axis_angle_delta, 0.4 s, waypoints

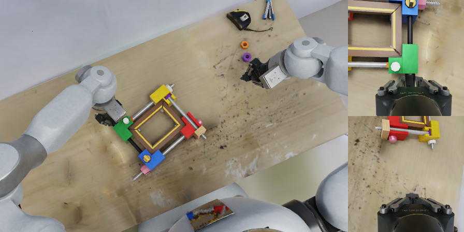R 392 -317 139, 28 27 -92, 92 19 34, 0. L 453 129 48, -13 5 -99, -32 94 9, 24. Camera 145 41 1239, 20 -9 -98, -42 -91 0

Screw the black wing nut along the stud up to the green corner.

right position: 0.0 0.0 0.0
left position: -0.5 0.1 0.0; rotation: -0.94 -0.33 0.00 12.1; gripper: 1.7
